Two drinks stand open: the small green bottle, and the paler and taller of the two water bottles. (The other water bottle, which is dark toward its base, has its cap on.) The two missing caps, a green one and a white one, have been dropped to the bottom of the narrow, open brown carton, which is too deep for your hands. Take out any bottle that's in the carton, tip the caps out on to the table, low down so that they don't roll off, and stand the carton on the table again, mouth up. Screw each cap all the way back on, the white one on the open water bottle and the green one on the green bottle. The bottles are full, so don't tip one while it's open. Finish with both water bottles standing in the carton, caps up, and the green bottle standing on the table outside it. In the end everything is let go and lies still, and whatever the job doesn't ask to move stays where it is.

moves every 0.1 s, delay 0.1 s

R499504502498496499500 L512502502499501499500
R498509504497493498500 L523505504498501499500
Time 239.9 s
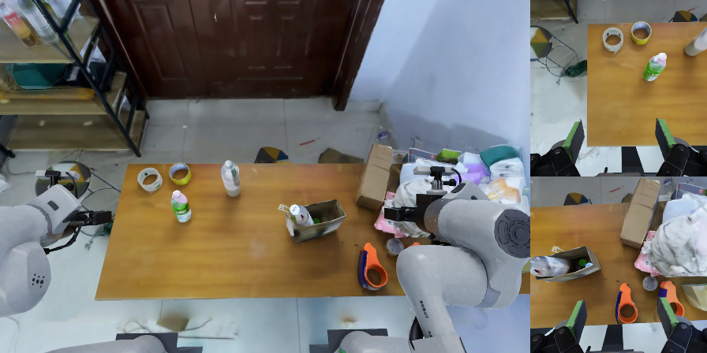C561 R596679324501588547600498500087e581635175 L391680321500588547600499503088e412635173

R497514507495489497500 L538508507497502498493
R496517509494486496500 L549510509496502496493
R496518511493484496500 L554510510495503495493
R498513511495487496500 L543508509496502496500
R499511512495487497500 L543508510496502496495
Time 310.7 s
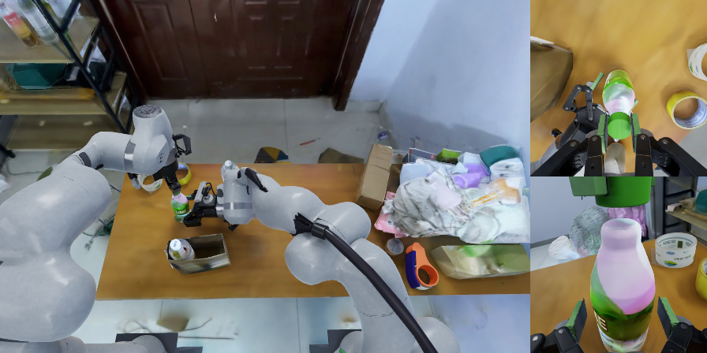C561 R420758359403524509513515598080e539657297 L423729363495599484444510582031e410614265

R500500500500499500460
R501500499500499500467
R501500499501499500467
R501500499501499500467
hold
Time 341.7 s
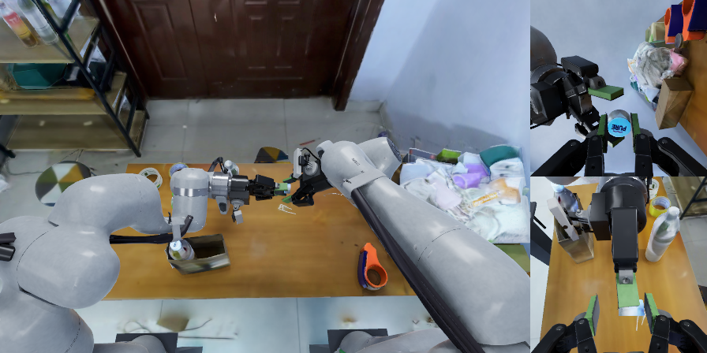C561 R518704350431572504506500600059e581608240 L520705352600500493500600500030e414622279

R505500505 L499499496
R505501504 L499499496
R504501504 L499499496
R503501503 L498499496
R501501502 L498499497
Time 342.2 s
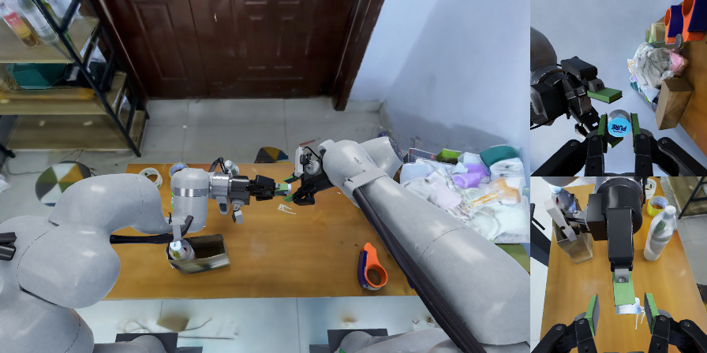C561 R519704351431572505507500600059e581608240 L521705352600500492500600500030e414622279

L498499497
R508493500 L492500497501501502490
R516485499500500501500 L486500498503503505490
R511493511501500507510 L477499500506506511490
R504503520501499513510 L468499503510509517490
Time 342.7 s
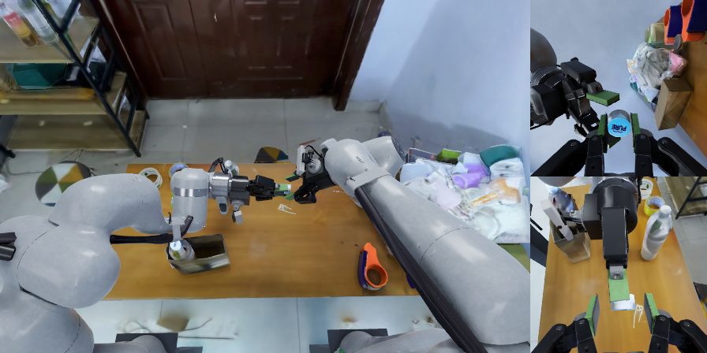C561 R521703353430571506509500600059e581608241 L520706351600501491499600501030e414622279

R491518523502499515519 L467495508511509519490
R482532525501498515510 L470492511510508520490
R475540525501497513509 L474492511509508519490
R479532519500496509500 L481495507506505514490
R477530519501496509510 L482496508506505514490
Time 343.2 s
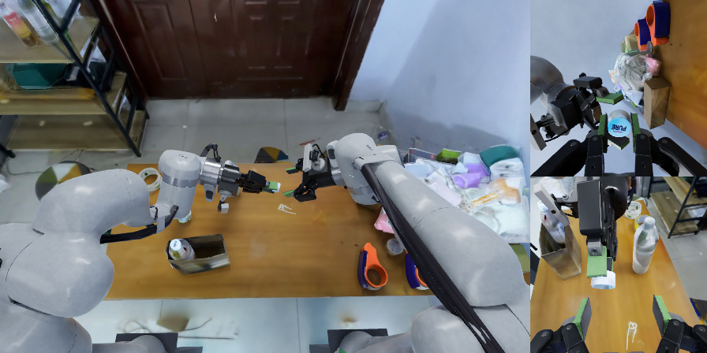C561 R518709360419558510512499599078e580609251 L511705354596521483482597515030e413619275

R474527520502497511510 L481499508506506515490
R471529521503498513510 L478499511507507517490
R477524515502497510500 L482497511505505513490
R476528516502497509500 L482496512506504514490
R474528519502497511500 L481497511506505515490
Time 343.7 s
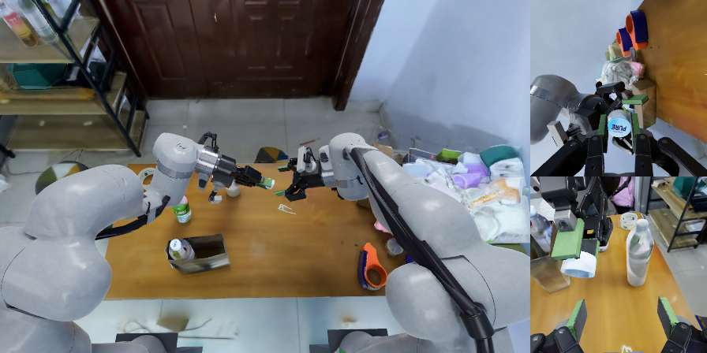C561 R511719367413547511512500599087e576614266 L506705356591534478471593524030e413619274

R470531521503498513500 L479497512508506517490
R477526516502498510500 L483496511506504514490
R476529517502498510500 L483496512506504514490
R475528519503498511500 L482497512507505515490
R471529521503498513500 L479497514508506517490
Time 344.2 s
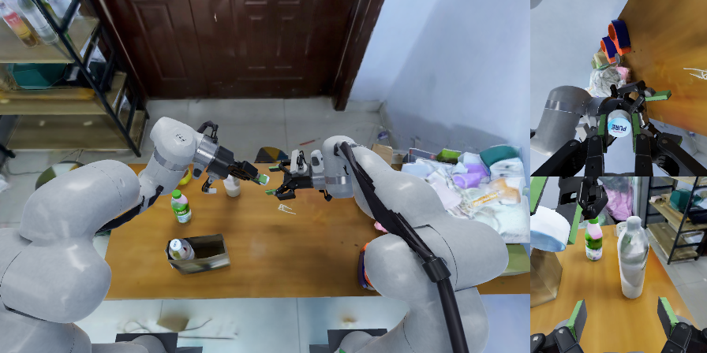C561 R503729373408536512513500599087e572622280 L501704359584548475461586534030e413618273

R478524516503498511500 L483496513506504514490
R475525517503498511500 L481495515507504515490
R472524518503499513500 L479496516508505517490
R473520516503499512500 L479497515508505517490
R470518513503499512500 L476495519510506519490
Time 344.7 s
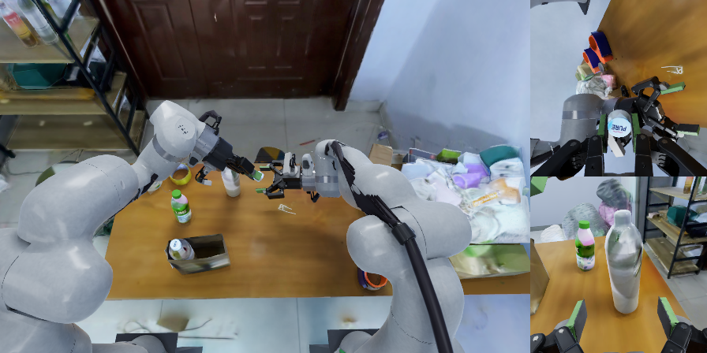C561 R494738379404524513513500599087e569632292 L496704363574562474453575545030e414618273

R468515511503499511500 L473495521511507521490
R471509508503499509500 L470494524512508523490
R474505506502499506500 L469493525513509524490
R484501503502499504500 L469493526513509524490
R491499502502499503500 L468494526512509524490
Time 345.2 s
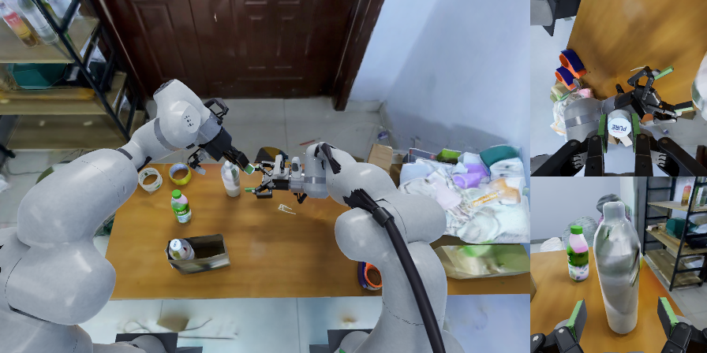C561 R484743383402515514514500599087e566641299 L488703369554581478443554562030e415618273

R496499500502499502500 L468496526512509524490
R497500499 L467498526511509524490
R498500498 L468501527512509524490
R498501498 L469504528511509524490
R498501498 L477504524508506518490
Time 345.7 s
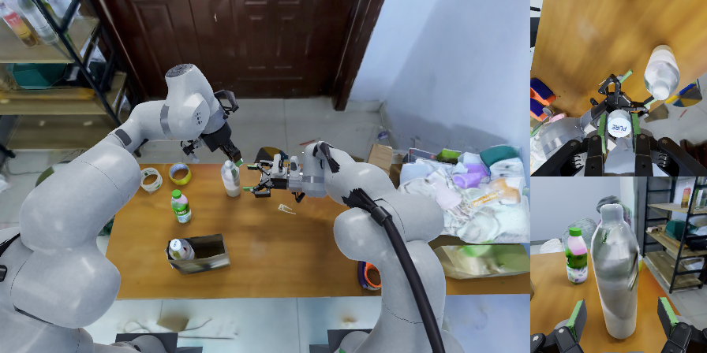C561 R483743384402514513514500599087e566642300 L478701376527595488442526577030e417618273

R498501498 L480508523508505517490
L481511522508505516490
L483511520507503514490
R501498501e496500499 L488511519507502512490
R501498501e495499498 L489511517506502511490
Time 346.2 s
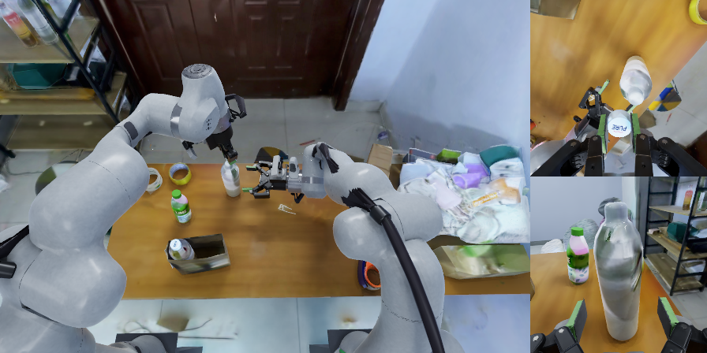C561 R482743383402513513513499599087e566642301 L473704380510599495446510584030e419619273

L490511516506502510490
L491511514505500508490
R499502498 L492512512504499506490
R498501498 L491512511504498505490
R498501498 L491511510503498504490
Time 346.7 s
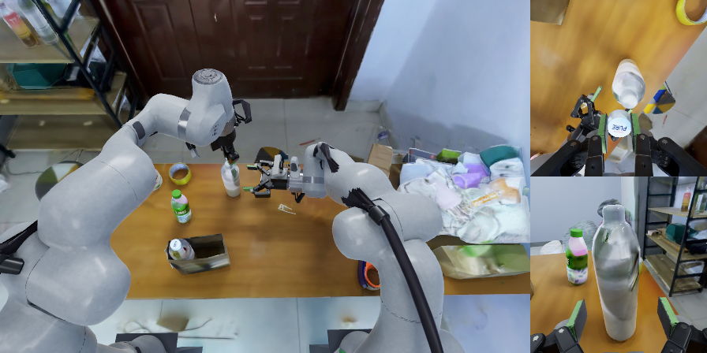C561 R483743384402512513513499599087e566643301 L473707382504600498449504586030e421620274

L491508510503498504490
L491505510503498504490
R502499501 L491503510503499504490
R502498501 L491503510503499504490
R501498500 L491503509503499504490
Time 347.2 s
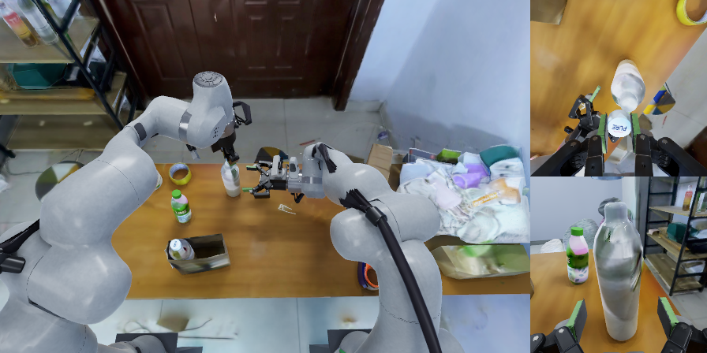C561 R482743383402513513513498599087e564643300 L473709382504600498449504586030e421620275

L491503509503499504490
L494503508502498503490
L497502505
L499501503
L500499502
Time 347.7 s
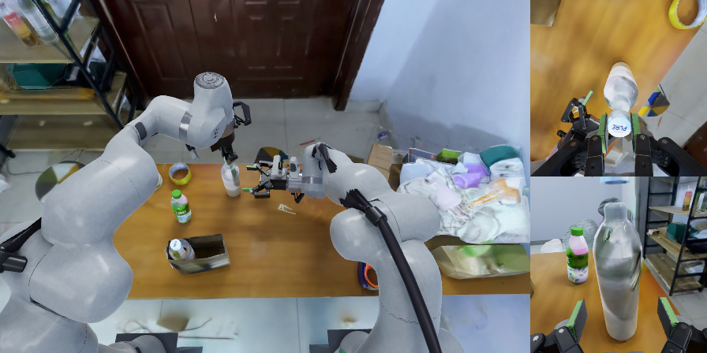C561 R482743383402513513513498599087e564643300 L471710384501600501448500585030e421621275

L500499501
L500498501
L500498501
L500498501
hold
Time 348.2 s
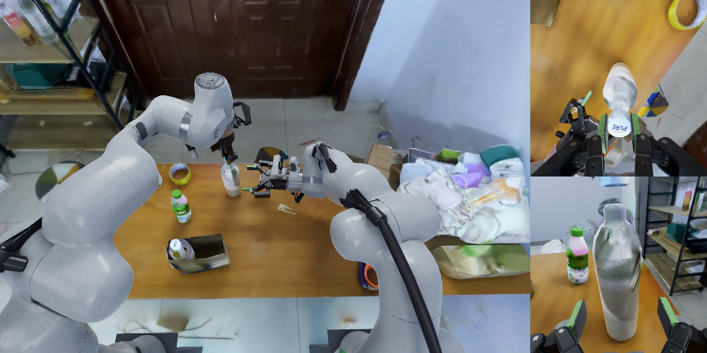C561 R482743383402513513513499599087e564642300 L471710384500600501447500585030e421621275

hold
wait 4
R497499498 L499503499
R493496497 L498505498
R490497497 L497508497
R489498499 L497509497500500501490
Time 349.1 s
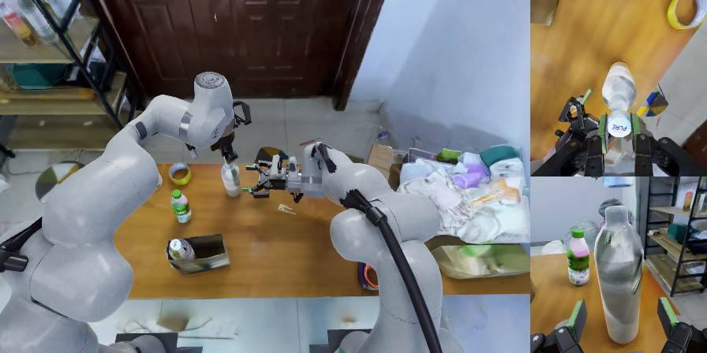C561 R481742383401512512512499599087e564642300 L471710384500600501447499585030e421621275

R489501501 L497508497
R488503502 L498506497
R486505503 L498504497
R483506504 L499503497
R480507506 L499503497
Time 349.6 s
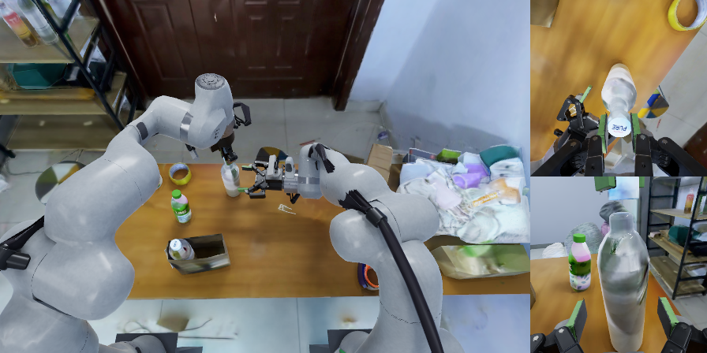C561 R478741382401511512512499599087e564642300 L470711384500600500447500585030e421621276

R479507507 L499503497
R479508508 L499501497
R484509508 L499500497
R486511508 L499498497
R486512509e485512503 L499497497
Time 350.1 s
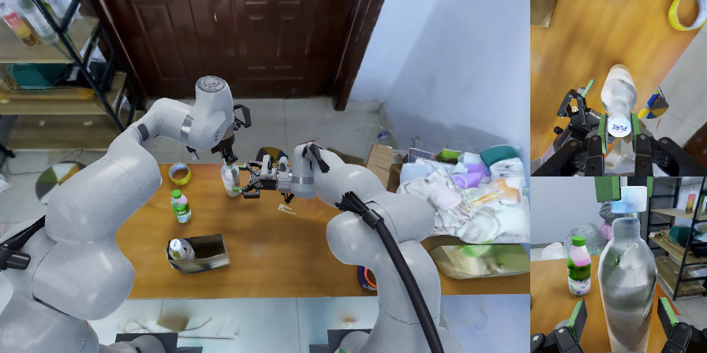C561 R472740382401511512512499599087e562642299 L470713384500600501447499585030e421621276

R486512509e484513503 L499496497
R485512509 L498496497
R486512508 L498497498
R488511508 L499498498
R492511509
